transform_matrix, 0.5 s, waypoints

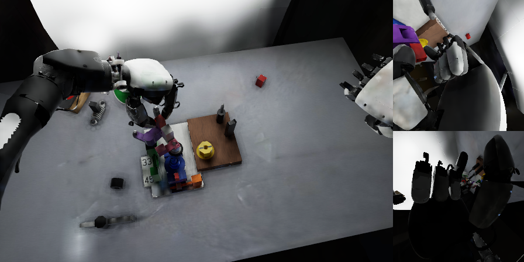R 421 -340 219, 19 19 -96, -82 -51 -26, 34, tips 43 104 69, 46 44 74, 27 74 4, 40 74 -9, 51 73 -27. L 509 61 118, -71 -33 -62, 49 -87 -10, 16, tips 36 -94 68, 35 -50 69, 12 -75 5, 24 -77 -10, 38 -77 -26. Camera 224 18 640, 42 -7 -90, -16 -99 0
right matrix: 0.538 -0.822 0.186 0.421 -0.840 -0.506 0.194 -0.340 -0.065 -0.261 -0.963 0.219; gripper: 0.034; thumb: 0.043 0.104 0.069; index: 0.046 0.044 0.074; middle: 0.027 0.074 0.004; ring: 0.040 0.074 -0.009; little: 0.051 0.073 -0.027
left matrix: 0.508 0.489 -0.709 0.509 0.375 -0.867 -0.329 0.061 -0.775 -0.099 -0.624 0.118; gripper: 0.016; thumb: 0.036 -0.094 0.068; index: 0.035 -0.050 0.069; middle: 0.012 -0.075 0.005; ring: 0.024 -0.077 -0.010; little: 0.038 -0.077 -0.026

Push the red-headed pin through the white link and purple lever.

right gripper: 0.040; thumb: 0.043 0.103 0.069; index: 0.046 0.045 0.074
left matrix: 0.504 0.487 -0.713 0.508 0.377 -0.867 -0.326 0.062 -0.777 -0.104 -0.621 0.111; gripper: 0.000
